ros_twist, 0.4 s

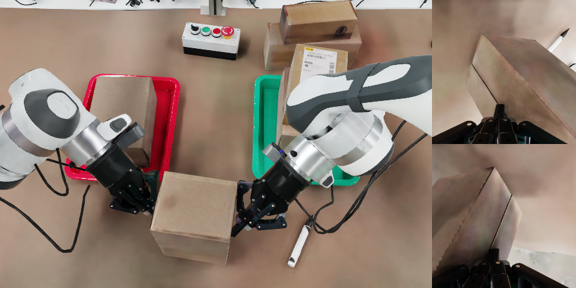R 202 -42 141, -53 66 -53, -56 -74 -37, 1. L 231 116 142, -50 -62 -61, 27 -78 57, 0. Camera -8 -3 860, 49 0 -87, 0 -100 0

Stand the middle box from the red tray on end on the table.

right_twist: {linear: {x: -0.013, y: -0.009, z: -0.050}, angular: {x: 0.02, y: 0.06, z: 0.00}}
right_gripper: {position: 0.000}
left_twist: {linear: {x: -0.013, y: -0.009, z: -0.052}, angular: {x: 0.01, y: 0.05, z: 0.00}}
left_gripper: {position: 0.001}
